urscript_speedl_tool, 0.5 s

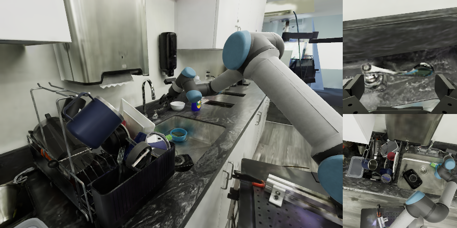R -43 313 1076, -49 73 47, 70 1 71, 82. Camera 432, 0 35 94, 100 1 0

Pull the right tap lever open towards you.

speedl(in_tool([-0.004, 0.001, 0.001, 0.00, -0.01, 0.00]), a=5)
rq_move(8)
